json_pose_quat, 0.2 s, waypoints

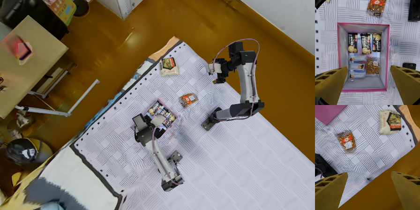R 252 -377 234, 26 24 -94, 78 -62 6, 93. L 280 104 202, -2 -36 -93, -99 -9 6, 94. Camera 281 84 1085, 9 -8 -99, -70 -71 0
{"right": {"position": [0.252, -0.377, 0.234], "rotation": [0.051, -0.883, -0.434, -0.171], "gripper": 0.093}, "left": {"position": [0.280, 0.104, 0.202], "rotation": [0.144, 0.729, -0.659, 0.116], "gripper": 0.094}}

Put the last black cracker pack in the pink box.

{"right": {"gripper": 0.094}, "left": {"position": [0.266, 0.130, 0.245], "rotation": [0.157, 0.706, -0.673, 0.156]}}
